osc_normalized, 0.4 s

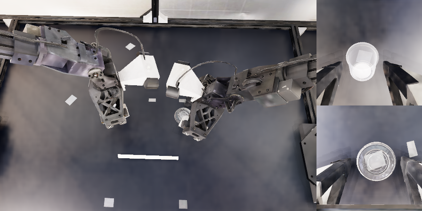R 117 -89 16, 12 42 -90, 96 -29 -1, 58. L 117 83 34, 2 -8 -100, -95 -30 1, 47. Camera -196 -31 697, 44 1 -90, 3 -100 0

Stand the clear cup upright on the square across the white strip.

[-0.001, -0.035, 0.124, 0.000, 0.000, 0.000, -1.00, 0.001, 0.000, 0.110, 0.003, 0.004, 0.000, -0.67]
